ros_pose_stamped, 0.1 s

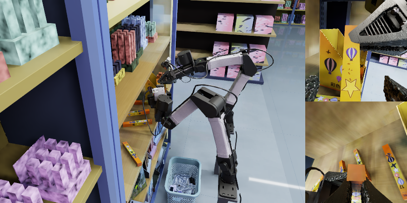R 402 -125 158, 84 42 -36, 9 -75 -66, 12. L 392 -83 115, 25 -96 12, -97 -23 12, 78. Camera 147 1055 783, 21 -82 -53, -97 -24 0
right_pose: {position: {x: 0.4015, y: -0.1253, z: 0.1580}, orientation: {x: -0.813, y: 0.131, z: -0.461, w: 0.331}}
right_gripper: {position: 0.0120}
left_pose: {position: {x: 0.3918, y: -0.0826, z: 0.1146}, orientation: {x: 0.546, y: -0.375, z: 0.564, w: 0.493}}
left_gripper: {position: 0.0776}

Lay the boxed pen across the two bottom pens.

right_pose: {position: {x: 0.4014, y: -0.1245, z: 0.1559}, orientation: {x: -0.815, y: 0.133, z: -0.457, w: 0.330}}
right_gripper: {position: 0.0000}
left_pose: {position: {x: 0.3902, y: -0.0829, z: 0.1146}, orientation: {x: 0.541, y: -0.383, z: 0.562, w: 0.495}}
left_gripper: {position: 0.0784}
